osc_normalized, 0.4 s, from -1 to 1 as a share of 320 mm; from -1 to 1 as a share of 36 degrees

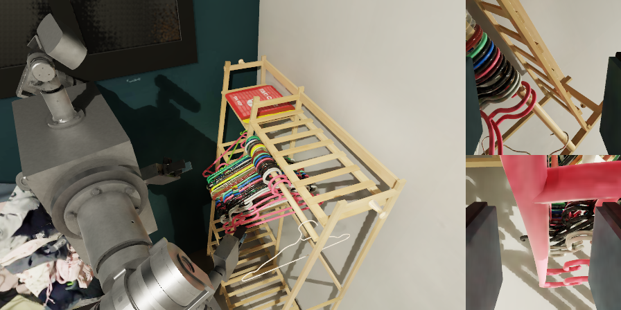R 350 -140 100, 88 47 1, -1 0 100, 30. L 276 114 260, 77 -48 42, -60 -32 74, 41. Camera 20 -580 955, 41 62 -67, 83 -55 0

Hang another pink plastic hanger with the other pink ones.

[-0.096, -0.017, 0.067, -0.004, -0.003, 0.001, 0.27, 0.000, 0.000, 0.000, 0.000, 0.000, 0.000, -0.02]
